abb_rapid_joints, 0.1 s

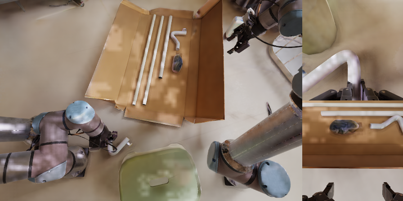R joints 70 -69 92 -107 -65 77, 637 -394 161, 5 42 -91, 99 -13 -1, 86. L joints 12 -120 157 -127 -106 -88, 105 237 46, -25 -5 -97, -19 98 0, 16. Camera 76 1 756, 35 4 -94, 5 -100 -2
T_ROB_R: MoveAbsJ [70.2,-68.6,91.6,-106.9,-65.2,76.7], vmax, fine, tool0;
T_ROB_R: g_MoveTo 86.1;
T_ROB_L: MoveAbsJ [12.4,-119.6,156.9,-127.1,-105.6,-88.1], vmax, fine, tool0;
T_ROB_L: g_MoveTo 16.3;

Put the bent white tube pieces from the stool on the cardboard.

T_ROB_R: g_MoveTo 86.7;
T_ROB_L: MoveAbsJ [13.6,-113.3,149.3,-124.4,-103.6,-79.6], vmax, fine, tool0;
T_ROB_L: g_MoveTo 0.2;
